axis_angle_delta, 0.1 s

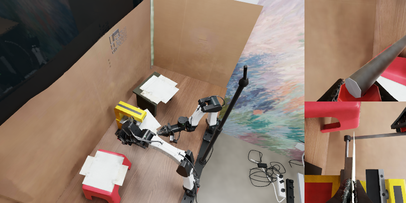R 340 23 182, 73 68 0, 0 0 100, 2. L 514 218 335, 77 -3 -64, -64 1 -77, 29. Camera 106 617 1367, 26 -55 -79, -90 -43 0

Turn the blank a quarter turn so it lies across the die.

right position: -1.8 -2.1 0.0; rotation: -0.03 -0.02 1.00 15.9; gripper: 0.0
left position: 0.0 0.0 0.0; rotation: 0.65 -0.74 -0.19 0.1; gripper: 2.8
